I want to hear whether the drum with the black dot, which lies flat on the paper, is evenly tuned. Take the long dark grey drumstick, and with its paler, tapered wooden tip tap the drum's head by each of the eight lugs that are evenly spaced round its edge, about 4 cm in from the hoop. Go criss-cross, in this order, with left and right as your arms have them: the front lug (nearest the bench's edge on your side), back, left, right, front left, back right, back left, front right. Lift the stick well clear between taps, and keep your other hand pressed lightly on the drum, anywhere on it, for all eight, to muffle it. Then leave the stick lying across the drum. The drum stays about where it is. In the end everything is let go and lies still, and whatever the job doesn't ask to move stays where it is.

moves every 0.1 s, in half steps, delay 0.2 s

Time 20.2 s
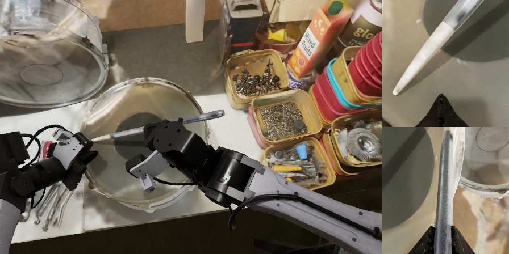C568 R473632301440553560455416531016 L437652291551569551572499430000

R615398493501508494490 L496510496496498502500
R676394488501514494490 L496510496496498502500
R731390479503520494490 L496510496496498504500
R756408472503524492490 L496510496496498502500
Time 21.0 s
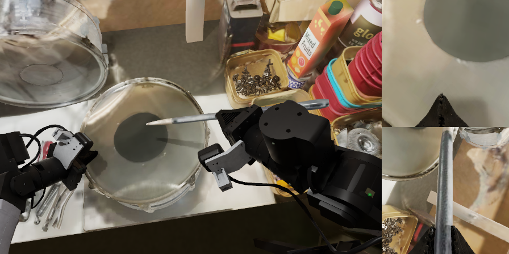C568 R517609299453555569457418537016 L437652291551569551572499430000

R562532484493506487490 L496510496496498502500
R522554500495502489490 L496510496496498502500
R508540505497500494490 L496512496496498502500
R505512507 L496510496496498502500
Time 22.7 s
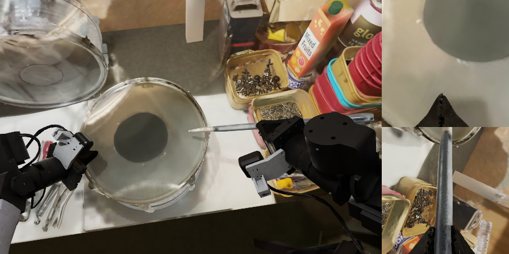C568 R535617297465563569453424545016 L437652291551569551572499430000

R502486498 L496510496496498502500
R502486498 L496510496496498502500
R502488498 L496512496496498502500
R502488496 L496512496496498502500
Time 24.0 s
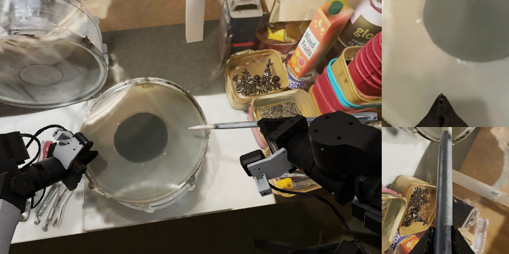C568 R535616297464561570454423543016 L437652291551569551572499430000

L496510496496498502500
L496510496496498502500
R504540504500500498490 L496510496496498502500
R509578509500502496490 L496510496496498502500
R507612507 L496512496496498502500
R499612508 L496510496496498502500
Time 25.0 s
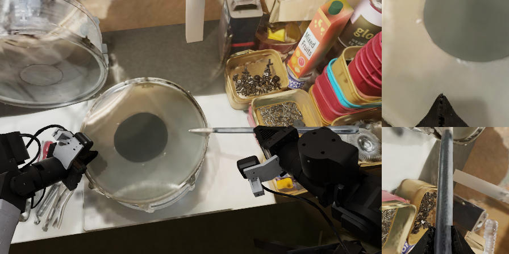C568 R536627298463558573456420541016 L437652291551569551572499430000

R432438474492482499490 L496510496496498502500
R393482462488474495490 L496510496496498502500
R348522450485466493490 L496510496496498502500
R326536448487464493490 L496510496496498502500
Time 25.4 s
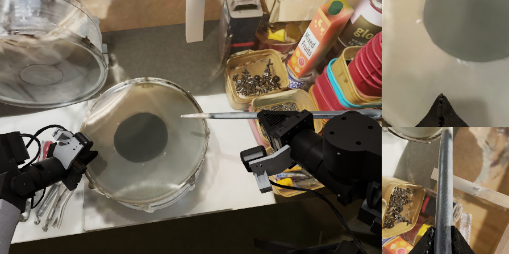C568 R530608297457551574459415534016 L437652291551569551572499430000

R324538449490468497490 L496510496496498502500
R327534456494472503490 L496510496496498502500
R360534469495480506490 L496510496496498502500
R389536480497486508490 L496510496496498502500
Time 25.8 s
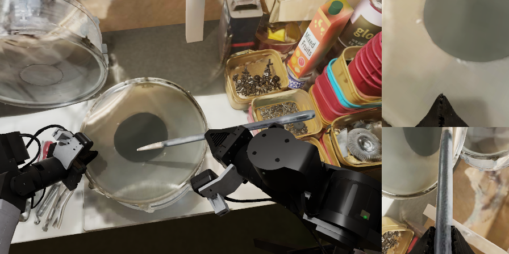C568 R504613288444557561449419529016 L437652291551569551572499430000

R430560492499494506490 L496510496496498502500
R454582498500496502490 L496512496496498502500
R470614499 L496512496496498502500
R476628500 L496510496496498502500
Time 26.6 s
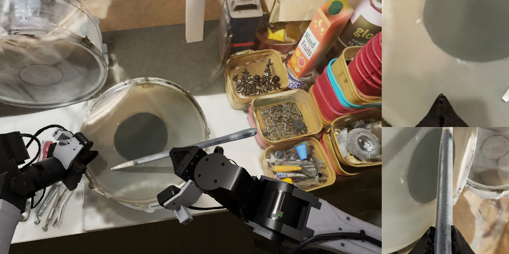C568 R489630286438554557450417524016 L437652291551569551572499430000

R566434542494518495490 L496510496496498504500
R608464566491528489490 L496510496496498502500
R644488592489538487490 L496512496496498502500
R654488597491542491490 L496510496496498502500
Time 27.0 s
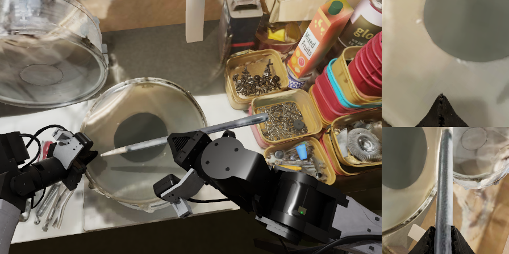C568 R494615293440551562454415526016 L437652291551569551572499430000

R644494592492542495490 L496510496496498502500
R631506584494538495490 L496510496496498502500
R595530561493528493490 L496512496496498502500
R566554542491520493490 L496512496496498502500
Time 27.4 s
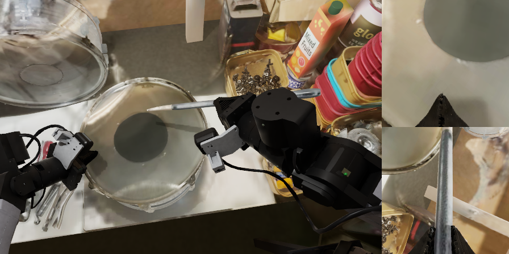C568 R518612311458552574461416538016 L437652291551569551572499430000

R530588519491508491490 L496510496496498502500
R507606507493502491490 L496510496496498502500
R496608502 L496510496496498504500
R490598503 L496510496496498502500
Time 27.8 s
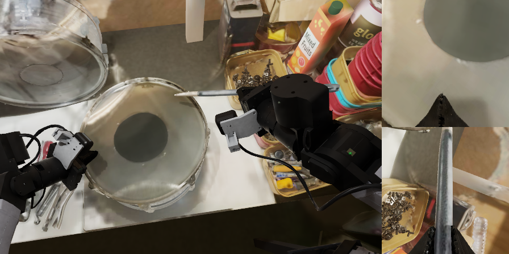C568 R527622317468558575461420545016 L437652291551569551572499430000

R494522501 L496512496496498502500
R498466496 L496510496496498502500
R485428493496496496490 L496512496496498502500
R469402493498494500490 L496510496496498502500
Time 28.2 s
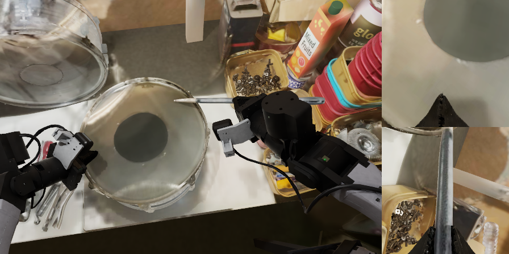C568 R526630318467555576463418543016 L437652291551569551572499430000

R416436496496486502490 L496510496496498502500
R366484498490480499490 L496510496496498504500
R321534499484476495490 L496512496496498502500
R309558498484476495490 L496512496496498502500
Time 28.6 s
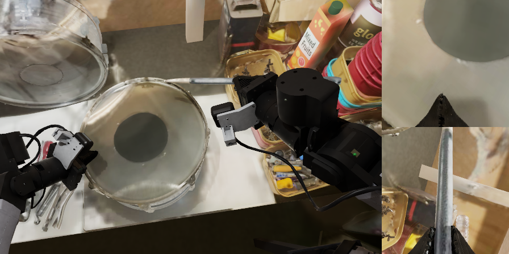C568 R516608319458546579468412534016 L437652291551569551572499430000

R352554498486482497490 L496510496496498502500
R394542498490490499490 L496510496496498502500
R435550506492496499490 L496510496496498502500
R449566513492498497490 L496510496496498502500
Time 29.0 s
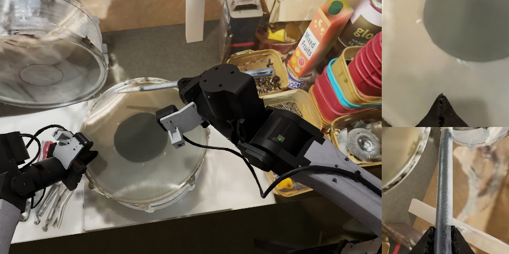C568 R492613319450549572462413533016 L437652291551569551572499430000

R463564511492500497490 L496510496496498502500
R467552507494500497490 L496510496496498502500
R474536502 L496510496496498502500
R476530500 L496510496496498504500
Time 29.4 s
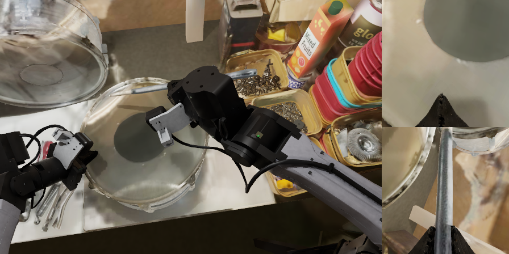C568 R487618321450551570461414534016 L437652291551569551572499430000

R478532498 L496512496496498502500
R478532498494500499490 L496512496496498502500
R478534498494500499490 L496510496496498502500
R478534498494500499490 L496510496496498502500
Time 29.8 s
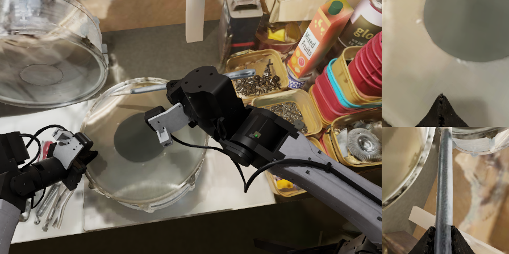C568 R487618321450550571462414534016 L437652291551569551572499430000

R478534498494500499490 L496510496496498502500
R480534498494500497490 L496512496496498502500
R480534498494500497490 L496510496496498502500
R482532498494500497490 L496510496496498502500
R486528501 L496510496496498502500
R488526501 L496510496496498502500
R486526501 L496510496496498502500
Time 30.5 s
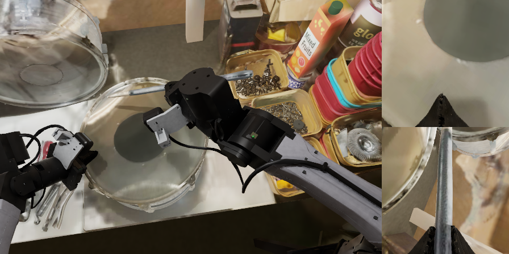C568 R486619321450550570462414534016 L437652291551569551572499430000

R488526501 L496510496496498502500
R486526501 L496512496496498502500
R486526501 L496510496496498502500
R486526501 L496510496496498502500
R486526501 L496510496496498502500
R486526501 L496510496496498502500
R490522501 L496510496496498504500
R494510499 L496510496496498502500
L496510496496498502500
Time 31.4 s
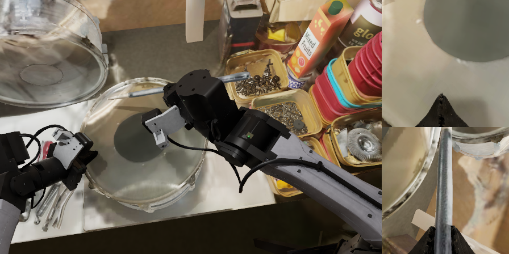C568 R485622321450552569461415536016 L437652291551569551572499430000

R502492500 L496510496496498502500
R502492500 L496510496496498502500
R502492500 L496510496496498502500
R502492500 L496510496496498502500
R502492500 L496510496496498502500
R502492500 L496510496496498502500
R502492500 L496510496496498502500
R502494500 L496510496496498502500
R502492500 L496510496496498502500
R496528504500500498490 L496510496496498504500
R491566507498498496490 L496510496496498502500
R491600505 L496510496496498502500
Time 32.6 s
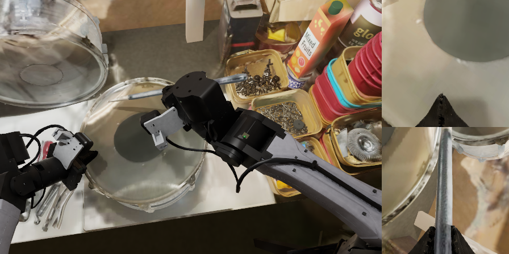C568 R484623321450552569461415536016 L437652291551569551572499430000

R494628503497498492490 L496510496496498502500
R494554503 L496510496496498502500
R496472502500498496490 L496510496496498502500
R518432484499498494490 L496512496496498502500
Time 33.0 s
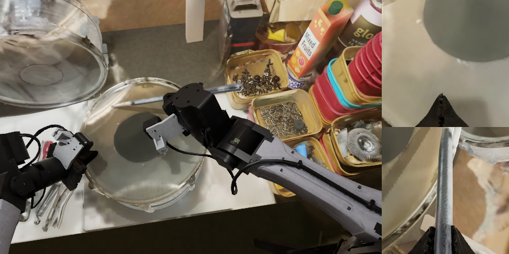C568 R484633322450552569462415536016 L437652291551569551572499430000

R537402467500498496490 L496510496496498502500
R589412426497496490490 L496512496496498502500
R635410388497494488490 L496510496496498502500
R676414352497492486490 L496510496496498502500
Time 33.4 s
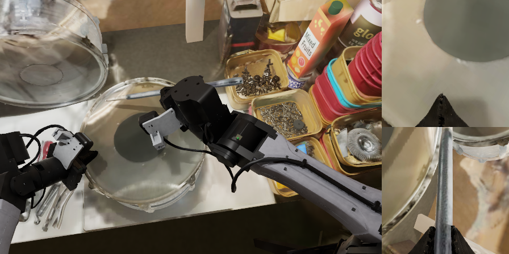C568 R485625321450552569462415536016 L437652291551569551572499430000

R694432335498490482490 L496510496496498502500
R686474340496488478490 L496510496496498502500
R673512351493488471490 L496512496496498502500
R633554388491490469490 L496510496496498502500
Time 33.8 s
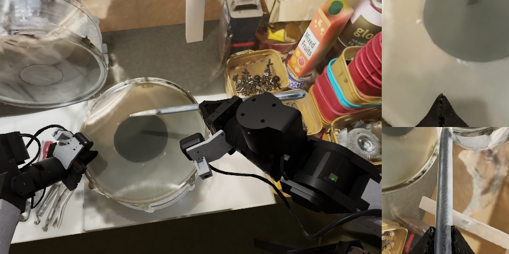C568 R508609301448550569461414534016 L437652291551569551572499430000

R600574415491490469490 L496512496496498502500
R559608451491492471490 L496512496496498502500
R532630475492492473490 L496510496496498502500
R517636488494494479490 L496510496496498502500
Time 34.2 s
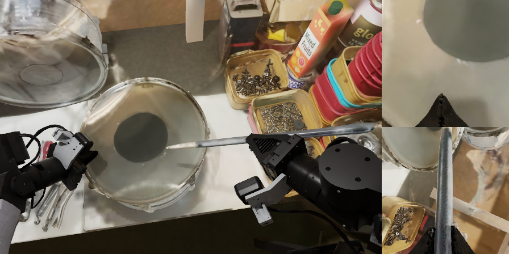C568 R527610285449554567455417532016 L437652291551569551572499430000

R507620493501494490490 L496512496496498502500
R505516494506496501490 L496510496496498504500
R511458489501496494490 L496510496496498502500
R487426511499498494490 L496512496496498502500
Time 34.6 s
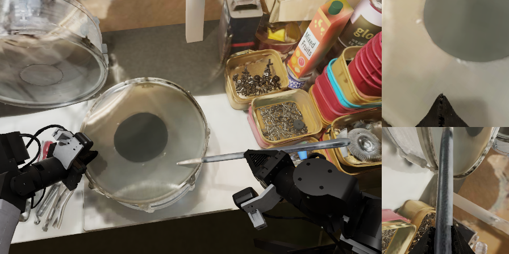C568 R529628284452559565450421535016 L437652291551569551572499430000

R463408533500502500490 L496510496496498502500
R438446542485510509490 L496510496496498502500
R428484543470520515490 L496512496496498502500
R427518531456528524490 L496506496496498502500
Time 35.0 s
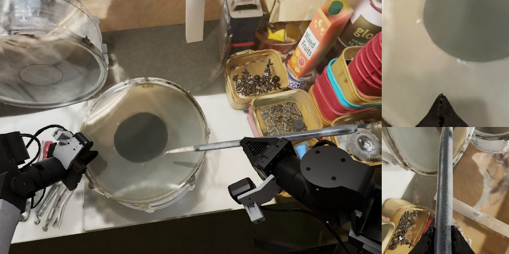C568 R523614288449554567454417532016 L437652291551569551572499430000

R428532519447532533490 L496500496496498502500
R431540510442536539490 L496494496496498504500
R431538508440538543490 L496488496496498504500
R425540507438538544490 L496480498
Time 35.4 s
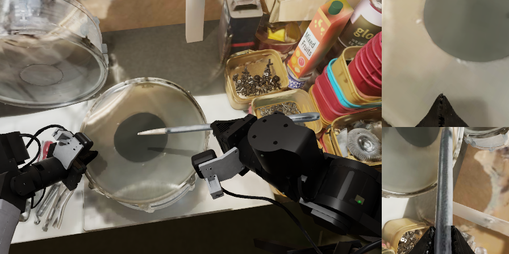C568 R507616296451560563473421555016 L437652291551569551572499430000

R423540505436536544490 L494476497
R421546505436536544490 L496476498
R421550503434534544490 L498476500
R419556503433534546490 L500476502
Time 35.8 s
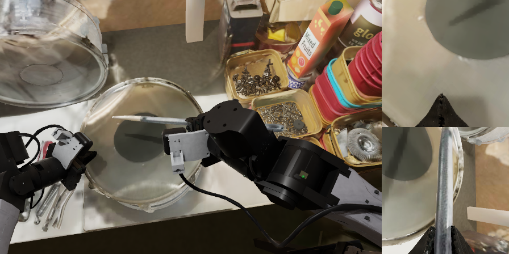C568 R494621300448564557503435576016 L436652291549571550572499431000

R417556504435534546490 L500476502
R413554506437536548490 L502476502
R407544509439536551490 L502476502
R407550509443534553490 L502476502
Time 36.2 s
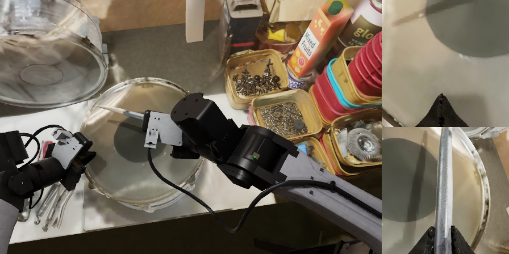C568 R483630302445569548527460588016 L436652291548572550573499431000

R409558512445532551490 L502476502
R433560504460522538490 L502476502
R454554500473514528490 L502476504
R474540494486504519490 L503476506
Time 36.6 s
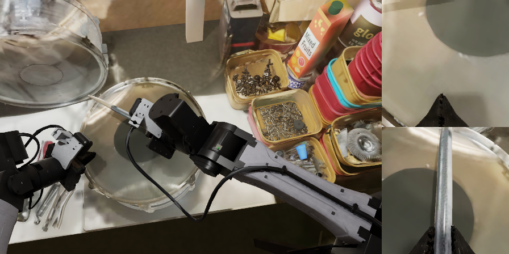C568 R470642305439568541551494586016 L435652290548573549573498432000

R485542493491500511490 L503476506
R491542493493496505490 L503476506
R493538493496496504490 L503476506
R493534493496496502490 L503476506
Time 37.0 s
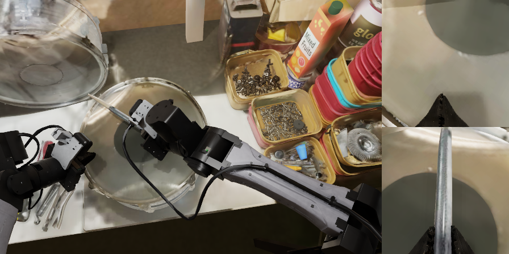C568 R467646306436566540555502584016 L435652290548573549573498432000

R497536492496494500490 L503476506
R497530492496494500490 L503476506
R497532490496494498490 L503476506
R499532490494494497490 L503478508506500497500
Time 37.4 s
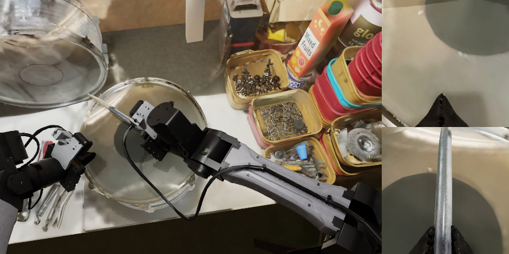C568 R467648306435564541555503583016 L435652290548573549573498432000

R499532490494494497490 L501480508506500497500
R499532490494494495490 L504486504
R499532490494494495490 L504486504
R501532490494494495490 L506488505
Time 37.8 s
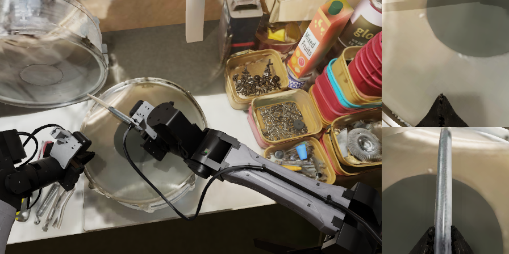C568 R466647306434563541555503584016 L435650291548573549573498432000

R501532490494494495490 L506488505
R501532490494494495490 L506488505
R501532490494494495490 L506488505
R499532490494494495490 L506488505
R501532490494496495490 L506488505
R501530492496496496490 L504488502
R503528492496496496490 L502490502
R503528492496496496490 L502492502
R503526494496496496490 L502494502
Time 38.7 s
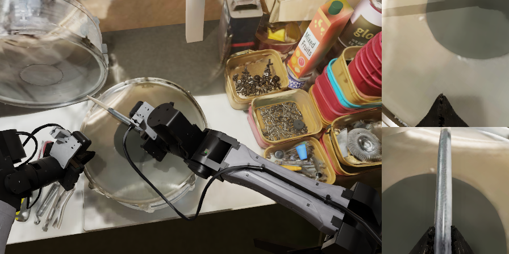C568 R466648305434563540554503584016 L436650291549572549573498431000

R503524494497498494490 L502494502
R503524494497498494490 L500494502
R505522494497498494490 L500494502
R505524494497498494490 L500494502
R503524494497498494490 L502494502
R505524494497498494490 L502494502
R505522494497498494490 L500494502
R503524494497498494490 L500494502
R505524494497498494490 L500494502
R505522494497498494490 L502494502
R505522494497498494490 L500496502
R505528494495498491490 L500486502
R505532494493498489490 L500476502
R505534494493498489490 L500454500
R505534494491498487490 L502442496
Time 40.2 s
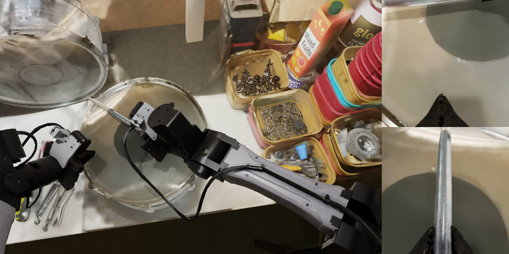C568 R466649305433563540554504584016 L436648292549571550573499431000

R505532494493498487533 L499436492496498498514
R505530494493498489533 L497438486494498497512
R505504492493498489525 L488446481492494497521
R507472493495498491500 L480454480490490495511
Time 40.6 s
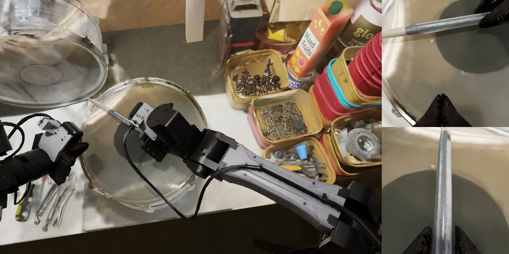C568 R466651305435565539554504584047 L435636293548570553573502431013

R514424503497500494508 L468460479488486495518
R523390514497502494508 L462464480488486495512
R550392543495510491512 L455472482488484495518
R574416565493516489508 L450480481488482495513
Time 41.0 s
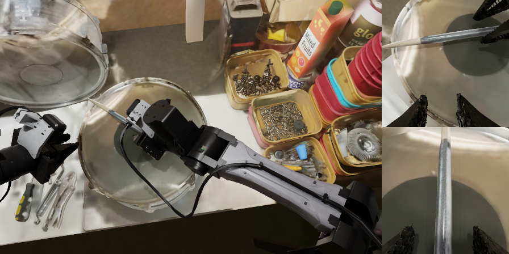C568 R464641306434564539554504584055 L430626292544570556576503435035

R604462588488524483512 L446492479488480495519
R616494597484526478509 L442498477490478495512
R618522591484526478513 L440514476490478495518
R619534585486526483508 L438524478492478495512
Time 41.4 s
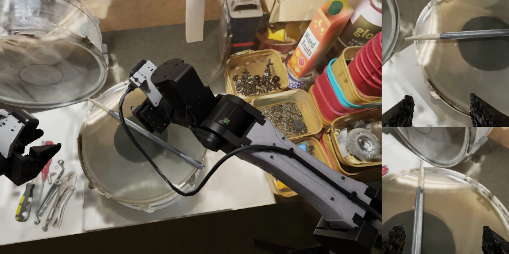C568 R472623318435560547561504579068 L422621290540570559582502443055

R612544573487524485512 L444530481494480495519
R604546566489522489508 L450536481494482495513
R588542552491518489512 L461538486494486495518
R570522543495514493508 L465532491496488498512
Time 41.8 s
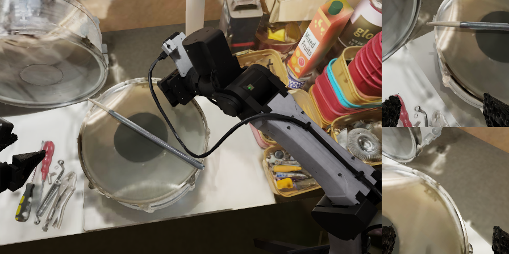C568 R490628336447566553573504568086 L412622287533571562589500454082

R542494524502508500505 L476522498500492500507
R525490510 L484520501
R514490501 L492518501
R512478499 L492516501
